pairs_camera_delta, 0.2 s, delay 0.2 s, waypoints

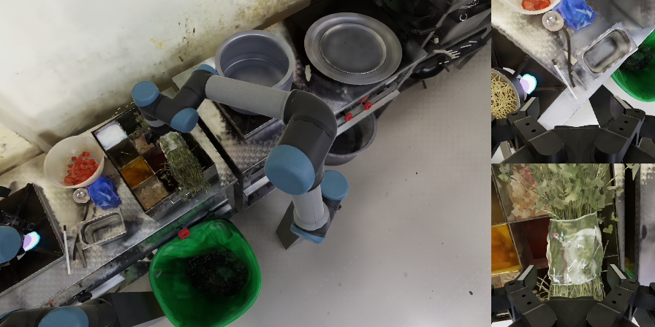R -291 -93 1120, 0 38 92, 87 -45 19, 85. L -686 179 895, 1 37 93, 97 21 -10, 85. Camera 1214, 0 -39 -92

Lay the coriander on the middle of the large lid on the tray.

R: position x=+5 y=+10 z=+23 rotation rx=+0.0 ry=+0.4 rz=-0.1 grip=+1 | L: position x=+0 y=+0 z=+0
